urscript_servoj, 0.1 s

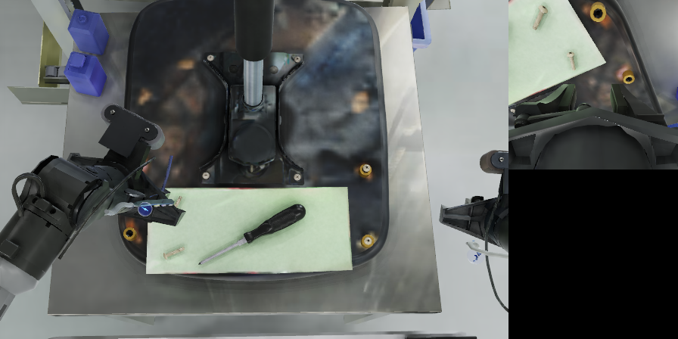R joints -6 54 -43 0 56 -1, 216 -322 126, 45 -7 -89, 13 99 -1, 23. L joints -30 74 -63 0 64 -1, 248 151 145, 29 -17 -94, 49 87 -1, 36. Camera 27 3 919, 30 0 -95, -2 -100 0
servoj([-0.1086, 0.9422, -0.7446, 0.0035, 0.9850, -0.0120]) # right
rq_move(186) # right
servoj([-0.5254, 1.2995, -1.1072, 0.0006, 1.1250, -0.0090]) # left
rq_move(147) # left

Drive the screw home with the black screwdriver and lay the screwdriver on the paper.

servoj([-0.1165, 0.9541, -0.7394, 0.0249, 0.9340, -0.0270]) # right
rq_move(182) # right
servoj([-0.6526, 1.3737, -1.1847, -0.0170, 1.1580, -0.0107]) # left
rq_move(143) # left
